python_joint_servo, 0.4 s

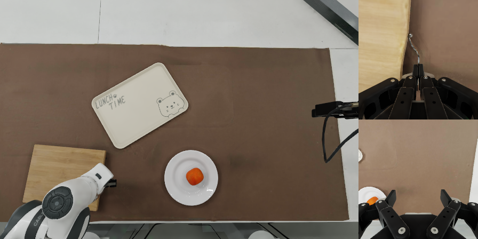R joints 6 -5 -7 -94 0 93 3, 541 -409 371, 7 3 -100, -5 -100 -3, 88. L joints -10 -26 -17 -163 -9 137 -16, 323 285 42, -1 2 -100, 2 -100 -2, 4. Camera 448 0 872, 16 -2 -99, 0 -100 2
right.servo_j([0.105, -0.083, -0.124, -1.638, 0.000, 1.615, 0.045])
right.gripper.move(0.088)
left.servo_j([-0.167, -0.458, -0.300, -2.839, -0.161, 2.386, -0.281])
left.gripper.move(0.004)

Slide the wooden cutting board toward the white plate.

left.servo_j([-0.235, -0.440, -0.436, -2.793, -0.262, 2.377, -0.558])
left.gripper.move(0.000)
